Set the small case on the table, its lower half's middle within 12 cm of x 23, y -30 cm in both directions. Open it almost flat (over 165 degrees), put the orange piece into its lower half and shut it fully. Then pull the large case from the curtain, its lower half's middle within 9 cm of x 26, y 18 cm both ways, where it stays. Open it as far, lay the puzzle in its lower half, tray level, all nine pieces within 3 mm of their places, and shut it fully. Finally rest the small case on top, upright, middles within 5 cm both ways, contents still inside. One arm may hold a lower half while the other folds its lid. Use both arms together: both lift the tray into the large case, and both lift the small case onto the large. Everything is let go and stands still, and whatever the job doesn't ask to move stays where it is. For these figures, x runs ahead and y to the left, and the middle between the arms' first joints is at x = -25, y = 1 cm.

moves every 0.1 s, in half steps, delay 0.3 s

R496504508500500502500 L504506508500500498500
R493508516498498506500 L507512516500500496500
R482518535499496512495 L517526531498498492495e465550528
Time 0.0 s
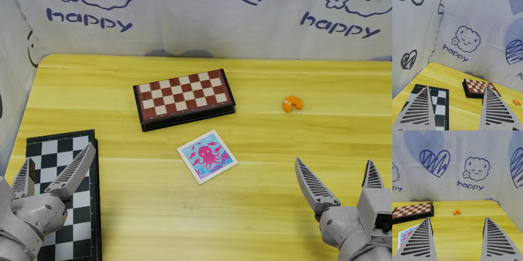C561 R558662331501542591600500499119e532619169 L433663334509540591594467505118e437618172

R474522549499494516495 L524532545497498488495e456566542
R471526559497494520494 L534536555497502486494
R471526563497494520495 L533538559499500486494
R471524565499492520494 L529538561499500486494e481568561
R471524567499492520494 L531538561499498484494e475562561
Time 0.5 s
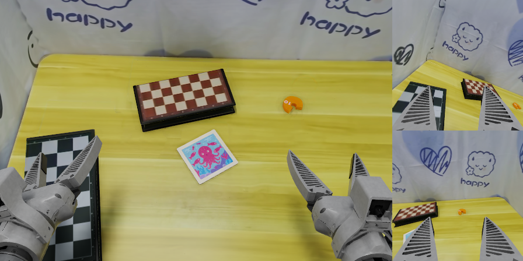C561 R554667338495544590600509501113e533629176 L436668340510540591592462507113e432627177

R471524567499494522494 L529538561497500486494
R469522565499494522494 L531536561499500486494
R471524565497494520494e512548582 L529536563499498486494
R471524565497492520494e516544581 L531538561497498484494e491544562
R473526565499492520494 L531536563499498484494e483540563
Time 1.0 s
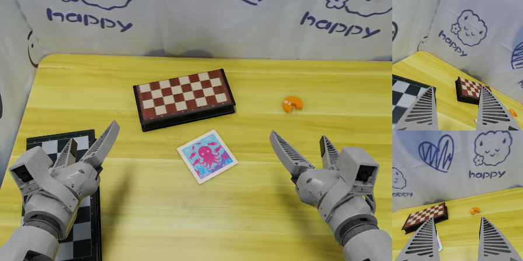C561 R547675353481545588596527507101e534647196 L443678354515540590587451508100e430642192

R469524565499494520494 L527536563499500486494
R469526565497494520494 L527534561499498486494
R467524566497492522494 L527534561499498486494
R469524565497492522494 L529534559499498484494e491526560
R471522565497494522494 L529530559499498484494e485522559
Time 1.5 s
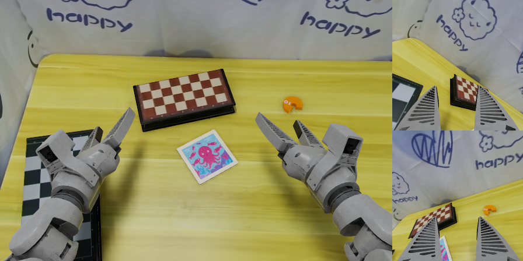C561 R539683367469543585589543511089e536656214 L450688368519540590579440510088e430652206

R471522563499494520494 L516522545500498492494
R469524563499494520494 L511512532500500494494
R471522563499494520494 L505504516500500496494
R472516557499494518494 L500502506500500498494
R482508545499496514494 L500502502500500498494e478500503
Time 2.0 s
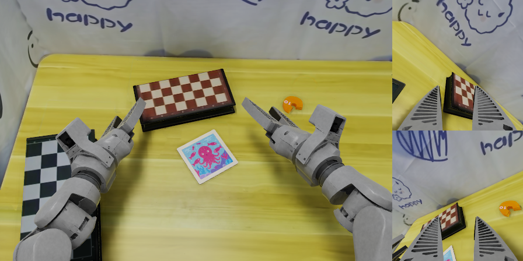C561 R532691382456539581579559514077e537660233 L456696380522539589572432512076e429657218

R486506537499496512494 L500500500500500500494e474498503
R487506531500496510494 L498500500500500502494
R491504526500498508500
R493502522500498506500
R493500518500498506500
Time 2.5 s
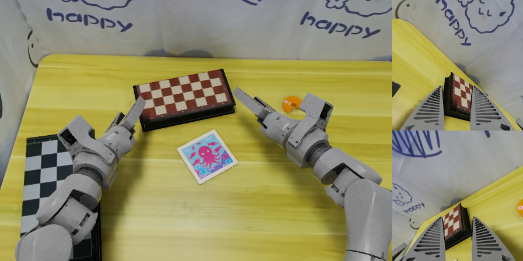C561 R526696393448534578570569516064e538660246 L457696382522539589572431512063e427658221

R495500514
R495500512500500504500
R495500512 Le486498501
R493500512500498504500 Le484498501
R493498512500498506500
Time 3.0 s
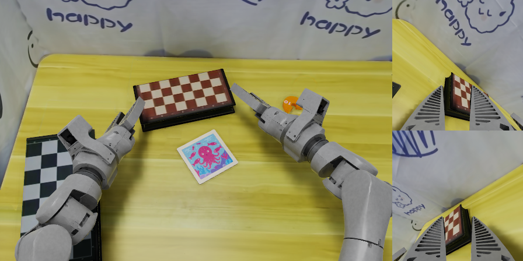C561 R525697397446532577567572517062e539660251 L457696382522539589572432512061e427658221

R494498510
R496496506
R498496504
R500496502
R500496502
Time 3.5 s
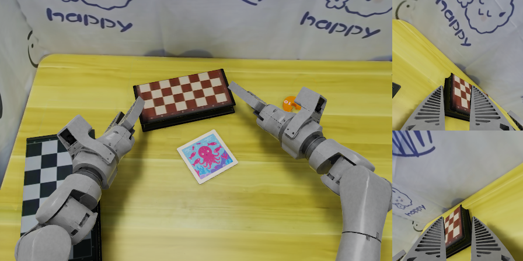C561 R523698399444531577565574517062e539660253 L457696382522539589572431512061e425658221

R498496502
R498496502
hold
hold
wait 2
R496506506 L502506506
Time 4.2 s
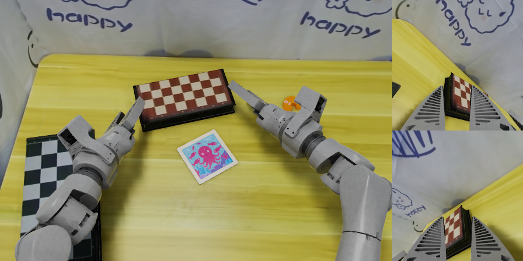C561 R523698399444531577565574517062e539659254 L457696382522539589572431512061e425658221

R492512510 L503514512
R481524519500500500495 L507524528502498500495
R475534527500498498495 L512532538502498500495
R473534529500498498494 L514532539502500500494
R477528529500500498495 L514526539
R479522521500500498494 L513516533502500502494
R477516515500500500495 L515508527500500502495
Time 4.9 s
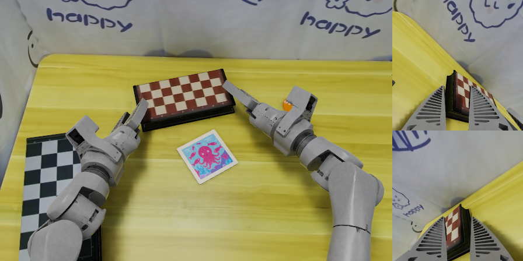C561 R519703403443530577564575518056e539659257 L459703386522539589571431513055e426659225

R482514509500500500494 L513502519500500500494
R486512503500500498494 L511502514502500500494
R492510500500500498494 L506502508502500502494
R494510498500500498494 L504498506502500502494
R494508496498500498494 L504496504500500500494e490500504
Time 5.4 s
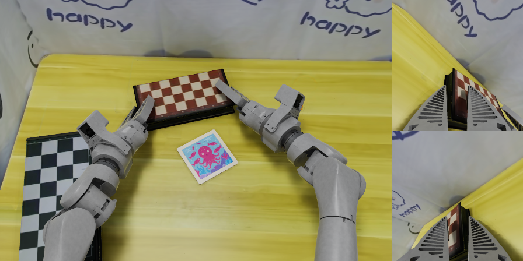C561 R514707407443530577564575518045e537657261 L462707392522539589571431513045e427660232

R494506496498498498494 L506496502500500500494e490500504
R492506494500498500494 L506494504502502500494
R492504494500498500494 L508494504502502498495
R492504494500498500494 L510494502502502498494
R490504494498498500494 L510494502500502498495
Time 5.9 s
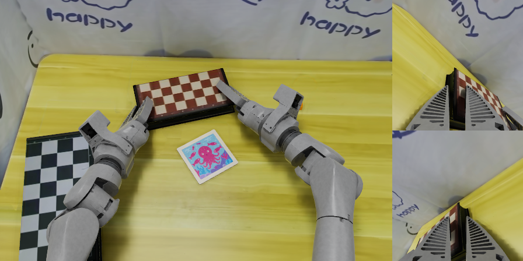C561 R515707408445530577565574517033e536657261 L461708392520539590572432514036e427660233

R490502494498498500495 L510496502500502498495
R490504492 L510496502500502500507
R490502492 L512496499
R490496492 L512490499
R490492492 L512484499
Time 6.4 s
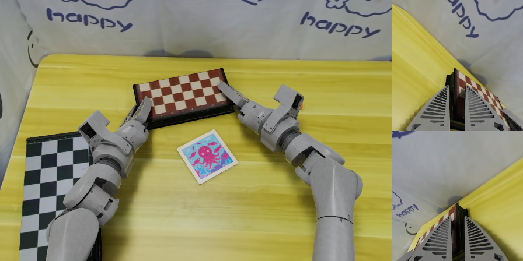C561 R515708408445531578565574517027e536657261 L461708392520539590572432514033e426660233

R490482492 L514472499
R490474492 L514466499
R492476494 L514468499
R492484492 L514476499
R490494492 L514486499
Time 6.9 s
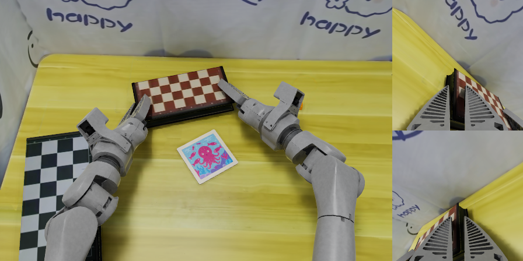C561 R515705408445531577566574517025e536657261 L461705393519540590572432514033e426660233

R490500492e508502494 L512492499
R490502492e508502496 L512494499
R490504492 L512494499
R488504493 L512494499
R488504493 L512494499
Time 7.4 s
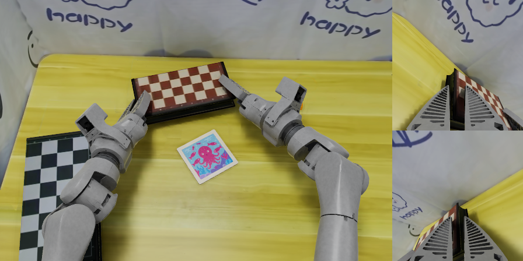C561 R515701408445531578565574517025e536658260 L461702393520539590572432514033e426660232

R488504493 L512494499
R488504493 L512494499
R495504486 L518494495502504498500
R503504480 L526494491502506498500
R521500467500502502500 L543490484502508498500
R534498458500504502500 L555488478502508498500
R540502450498504502500 L561490473500510498500
R542504446498504502500 L563490471500510498500
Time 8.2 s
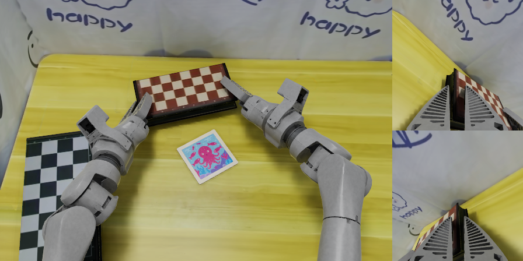C561 R517701407446531578566574517025e537658258 L463702391521539589572432513032e427660231

R544504444498504502500 L567490469502510500500
R544504444498504502500 L567492467502510500500
R542500446498504502500 L565490469500510498500
R542500446498504502500 L565488471500510498507
R542502446498504502500 L565488469502510500500
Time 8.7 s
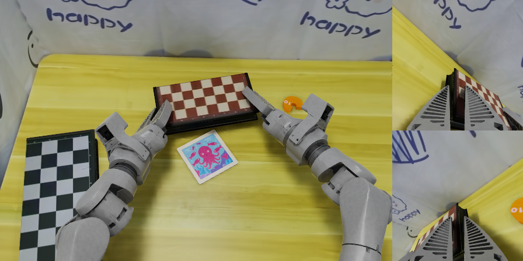C561 R531700397451531581567574513025e539660248 L476701384527539588573432508032e428660228

R542502446498506502500 L565490467502510500500
R540500446498504502500 L565490469502510498500
R540500446498504502500 L565490469502510498500
R540500446500504502500 L563488469502510498500
R538500444500504502500 L563488467500508498500
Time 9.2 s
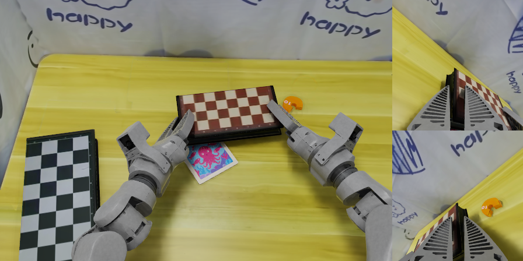C561 R546700386456531585567573508025e541661238 L490700377533540586573432504031e430659224

R536502442500504502500 L560490463500508498500
R531504441498504504500 L556494459502510498500e495496488
R529506437498504504500 L554496458502510498500e491496486
R527508437500504502500 L552498456502510500500
R527506437500506502500 L554500456502510500500
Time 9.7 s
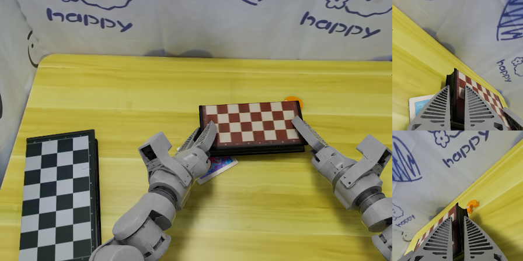C561 R559699374462531587568573504025e543660229 L503700369538540584573432500031e432658221

R527506437500506502500 L554498454500510498500
R527506437500504502500 L554500454500510498500
R510504460e503492470 L539498470502508498500e494498494
R512502459498502504500 L539496470502508498500
R522502451500504504500 L550498462500510498500
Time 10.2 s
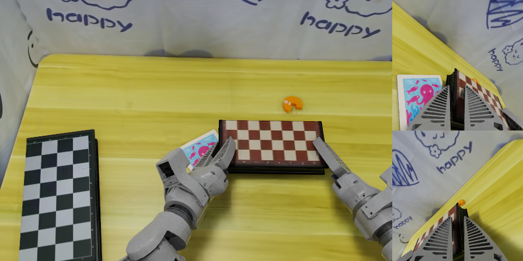C561 R570701360468531589568573499025e542658218 L514701359543540581573432495031e431657218

R512502461e501490472 L539498470500508500500e492500500
R510504460500502502500 L537500468500508500500
R503502472e501492480 L531498479502506498500e488502507
R495502484e500496490 L521498487e483504515
R503498474500500504500 L531498479500506498500
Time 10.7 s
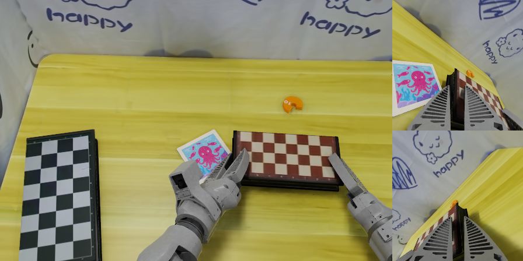C561 R577702350471531591568574497025e543656212 L521701352546540579573432491030e430657217

R503498476e501494486 L531496481500506498500e488502511
R510502464500502502500 L539498470500508498507
R503500474 L531496479502506498500
R495502484e502496490 L523496485e494502508
R501502478500500504500 L527498481500506500500
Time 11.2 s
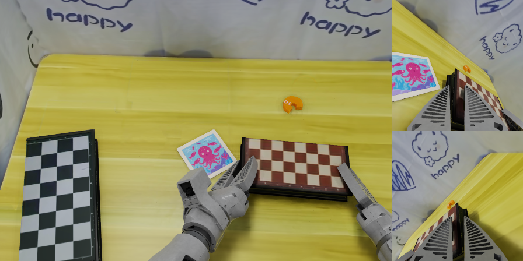C561 R582702345474531591568573495025e543655208 L525702348548539578572432490030e427657218

R499502480e501494488 L527500483500506500500e491502512
R503504474 L531502479500506498500
R503502476500500504500 L529500479500506498500
R497500484e500494490 L525498483500506498500e494502508
R493510488 L521506485
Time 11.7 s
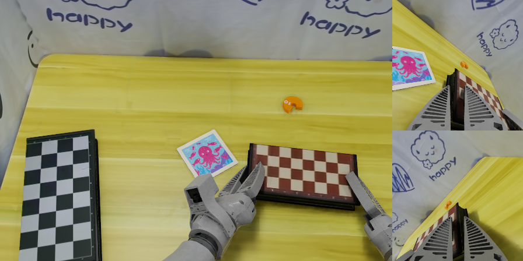C561 R585703340476531592568573493025e543654205 L529703344550539577572432488030e425657220

R495516486 L523514485
R492512490e500498496 L520508489e495504514
R490508492 L518498493
R488512495 L514502497
R488516497 L516508495
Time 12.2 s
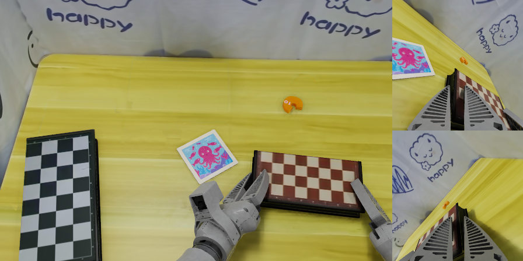C561 R588705337477531592567574492025e544653203 L531706341551540577572432488029e425657221

R486512499 L514504495
R486506501 L514500495
R488504501 L512500495
R490502500500498500510 L510500496500504498514
R492500500500498500510 L508498496500504498506
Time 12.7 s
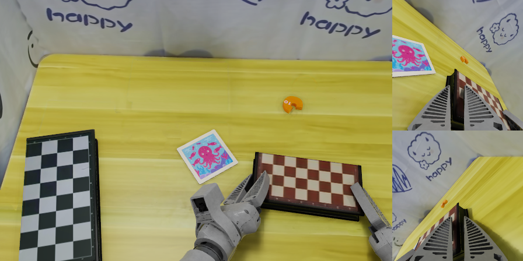C561 R588708336476531592567574492025e544653204 L532707341551539577572432487029e424658223

R496498498500498500520 L502498496500504500514
R502498498498498500515 L496496498500504500510
R504500498498500500512 L494494500500502500510
R506498500500500500505 L496496502500500500505
hold
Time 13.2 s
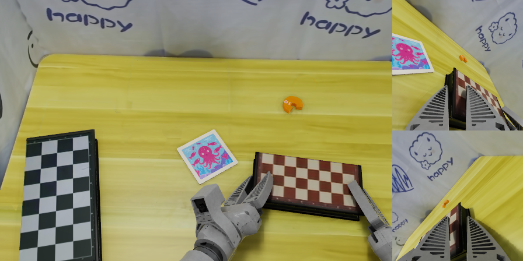C561 R587707336475530592566575493042e544653204 L532707341553539576571431486042e423658223

hold
hold
hold
hold
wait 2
R502496492 L494494498
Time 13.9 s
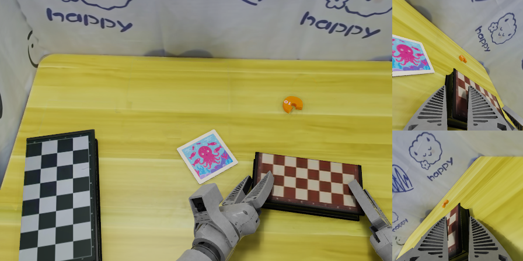C561 R588707336475530592566575493049e545653204 L532707341553539575571431486048e422658222

R503492486 L490490494500502500500
R505480472498502500500 L479482483
R506470462 L473474473500504502500
R504466456498502496495 L466468461
R500464454498502494495 L464466456
R496478460497502484494 L466470449500502500495
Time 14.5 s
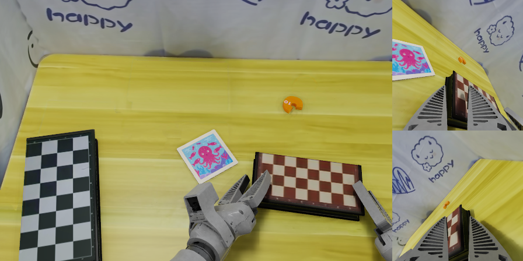C561 R589703333476530592566575493049e544652201 L529703339554539575571431485048e419656220

R495494466497502474494 L470474445500502500495
R493508472499502466495e468460451 L482486449504504506494
R493512476498502462495e470456451 L492494458508508510494
R495516474496502458494 L511508470515514517495
R495514476496502460494 L523514479519518521494e493502512
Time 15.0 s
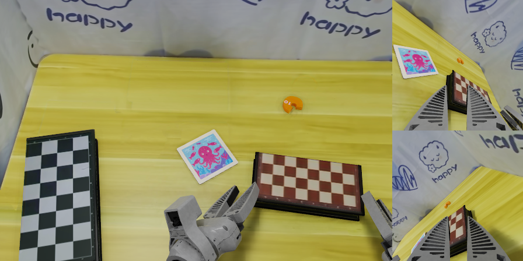C561 R589696325481533593575565492039e538646192 L521696329554539574571432483043e410651212

R495512478498504460495 L527522485521520523494e497508520
R495512480498504460500e484456461 L529526485521520525494
R493510480498502460495e498454456 L531528485521520525494
R495514474496500458500 L531526487521522525494
R495514476498502462494 L529526487521522527494
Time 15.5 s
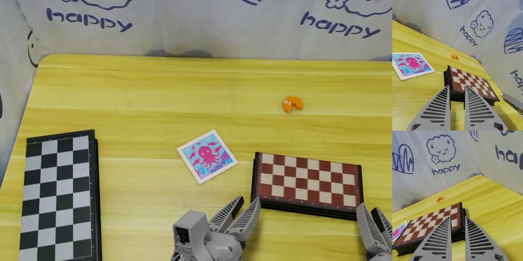C561 R587699321496538592593536489028e530638185 L524698322557538573578448465031e407650213

R495512480498502464500e501472476 L529526487523522527494
R495508484499502474500e523476471 L528526489521520525494
R493506486497498484500 L522524491519518521494
R494506490498498490500 L518518493515514515494
R496504494 L516516491511510514495
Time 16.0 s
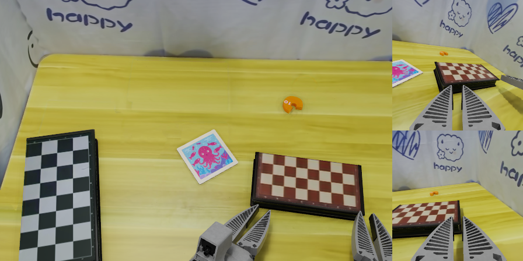C561 R586701317510538592599505487020e528630179 L532704318562538569579474444019e406652221

R498502496e525492485 L514514491509510512495
R498502496e529490485 L512512493509508512495
R496502496 L510510496508508510495
L510510494506508508500
L508510496506508508500
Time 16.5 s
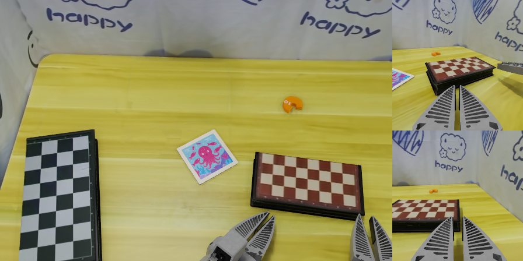C561 R585702316512538592599498487020e531628176 L536708317563538567575490435005e406654226

L510512494506508510500
Re520496491 L508510494504506508500
Re518496493 L506506496
L504504496
L504502496
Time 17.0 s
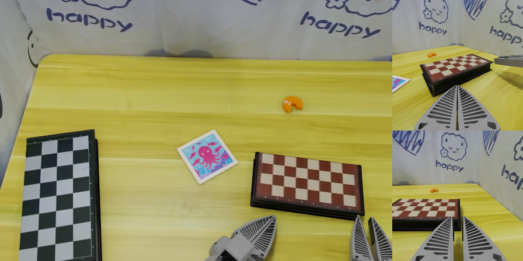C561 R585702316512538592599498488020e533628175 L538709316564539566572498431000e406655228

L502502496
L502502496
L502502498
hold
hold
hold
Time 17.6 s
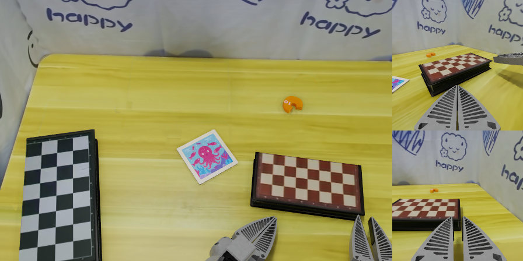C561 R585702316512538592599498488020e535627174 L538710316565539566571500430000e407655229

L500502506
L503504512
L503506526
L504506536
L502504538
L501500534
L501496526
L501492518
